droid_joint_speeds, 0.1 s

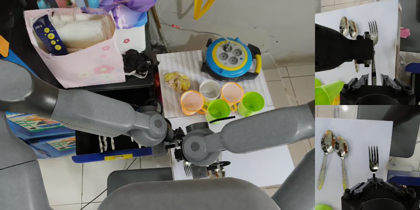R joints 55 49 -107 140 -15 -1 -59, 250 -127 62, 10 1 -99, -13 99 0, 7. L joints 136 77 -85 -116 -4 12 33, 304 -113 69, 4 -40 -92, -7 92 -40, 30. Camera 102 -17 976, 36 -2 -93, -6 -100 0

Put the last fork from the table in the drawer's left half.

[0.00, 0.00, 0.00, 0.00, 0.00, 0.00, 0.00, 1.00, 0.20, -0.05, -0.12, 0.05, 0.14, 0.02, 0.14, 0.64]
